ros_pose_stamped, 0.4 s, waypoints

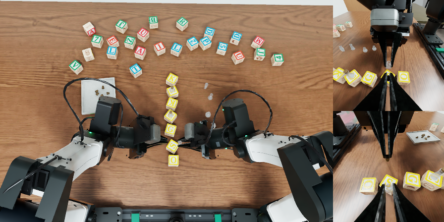R 214 -16 58, -3 90 -43, 100 2 -1, 14. L 213 40 90, 3 -91 -40, -100 -4 2, 7. Camera 20 42 877, 34 -1 -94, 0 -100 2
right_pose: {position: {x: 0.2141, y: -0.0158, z: 0.0581}, orientation: {x: -0.593, y: -0.603, z: -0.370, w: 0.385}}
right_gripper: {position: 0.0143}
left_pose: {position: {x: 0.2132, y: 0.0403, z: 0.0901}, orientation: {x: 0.608, y: -0.576, z: 0.386, w: 0.386}}
left_gripper: {position: 0.0071}

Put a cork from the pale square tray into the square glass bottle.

right_pose: {position: {x: 0.2140, y: -0.0079, z: 0.0565}, orientation: {x: -0.590, y: -0.604, z: -0.373, w: 0.384}}
right_gripper: {position: 0.0095}
left_pose: {position: {x: 0.2140, y: 0.0400, z: 0.0871}, orientation: {x: 0.608, y: -0.578, z: 0.386, w: 0.384}}
left_gripper: {position: 0.0032}
